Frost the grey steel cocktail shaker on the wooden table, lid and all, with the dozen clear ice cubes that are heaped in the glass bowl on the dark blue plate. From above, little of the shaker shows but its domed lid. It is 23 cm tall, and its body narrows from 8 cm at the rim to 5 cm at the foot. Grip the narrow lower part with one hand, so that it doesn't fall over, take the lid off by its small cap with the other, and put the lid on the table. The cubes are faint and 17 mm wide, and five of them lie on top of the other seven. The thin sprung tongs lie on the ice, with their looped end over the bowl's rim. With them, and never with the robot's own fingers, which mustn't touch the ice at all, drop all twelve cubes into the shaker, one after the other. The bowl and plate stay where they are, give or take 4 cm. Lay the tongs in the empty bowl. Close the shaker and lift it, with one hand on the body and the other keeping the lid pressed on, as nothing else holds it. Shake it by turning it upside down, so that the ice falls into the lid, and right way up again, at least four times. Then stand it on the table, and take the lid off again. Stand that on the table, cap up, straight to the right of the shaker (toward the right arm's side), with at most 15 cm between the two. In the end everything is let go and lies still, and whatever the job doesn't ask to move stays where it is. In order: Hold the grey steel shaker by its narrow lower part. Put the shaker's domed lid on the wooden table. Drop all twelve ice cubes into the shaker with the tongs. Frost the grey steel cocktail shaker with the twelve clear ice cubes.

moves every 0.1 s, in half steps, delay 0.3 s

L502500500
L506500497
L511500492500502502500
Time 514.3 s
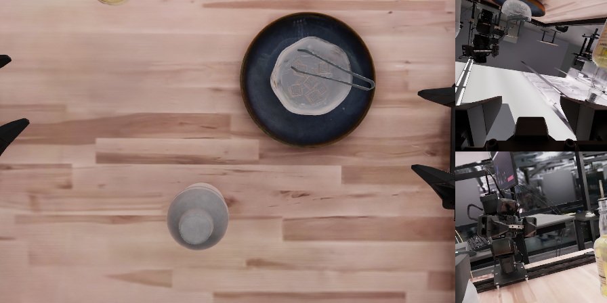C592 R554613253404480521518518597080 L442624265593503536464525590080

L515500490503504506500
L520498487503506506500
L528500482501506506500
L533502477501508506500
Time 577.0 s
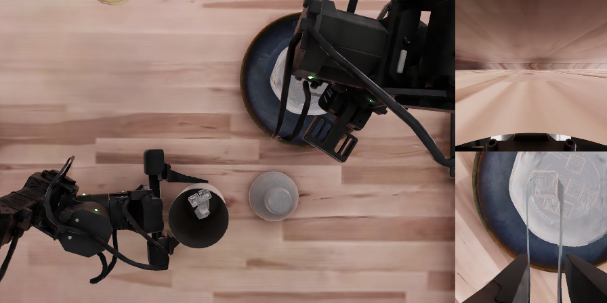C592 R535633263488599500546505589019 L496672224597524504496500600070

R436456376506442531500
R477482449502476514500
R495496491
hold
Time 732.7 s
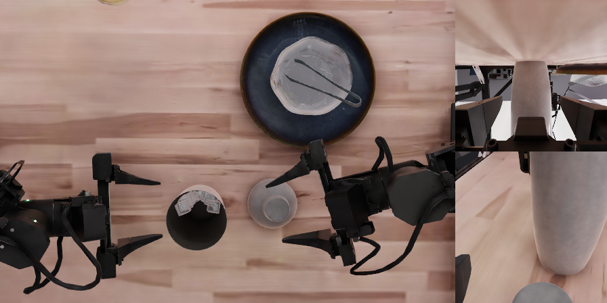C592 R521653223409530473471500596079 L478667222597524504497499600079

hold
hold
hold
hold
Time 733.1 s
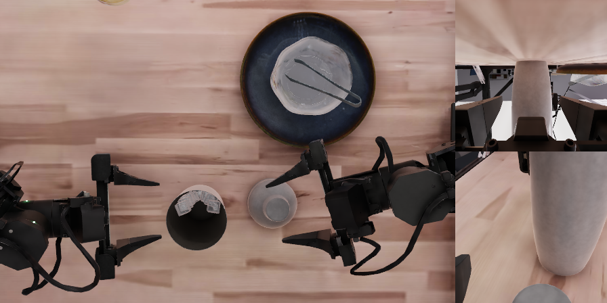C592 R521653223409530473471500596079 L477667222597524503497499600079

hold
hold
hold
hold
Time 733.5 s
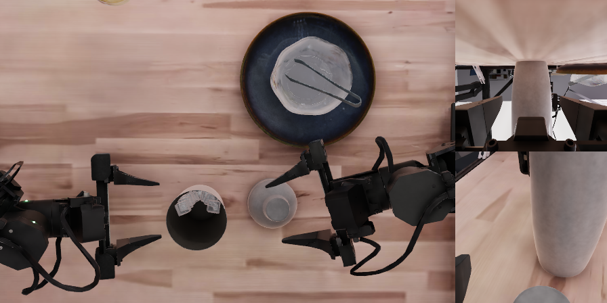C592 R520653223409530473471500596079 L477667222597524504497499600079

hold
hold
hold
hold
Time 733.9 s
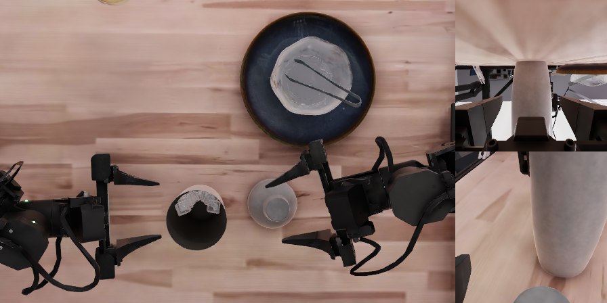C592 R520653223409530473471500596079 L477667222597524504497499600079

hold
hold
hold
hold
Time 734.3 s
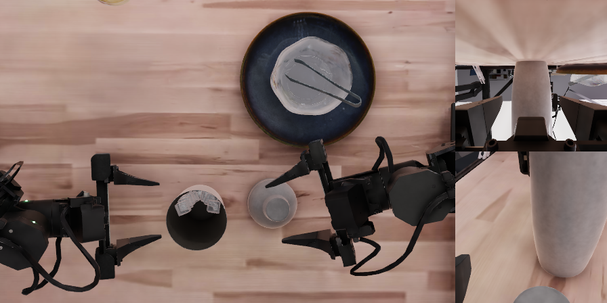C592 R520653223409530473471500596079 L477667222597524504497499600079

done
